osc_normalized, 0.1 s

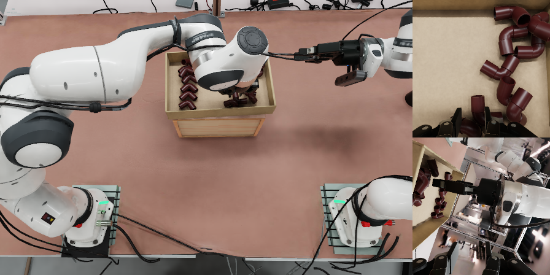R 429 -244 401, 0 100 0, -34 0 94, 40. L 370 -53 264, 18 1 -98, 6 -100 0, 35. Camera -55 34 1047, 32 2 -95, -1 -100 -2

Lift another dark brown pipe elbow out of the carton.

[0.000, 0.000, 0.000, 0.000, 0.000, 0.000, 0.09, 0.002, 0.001, -0.014, 0.000, 0.000, 0.000, 0.22]
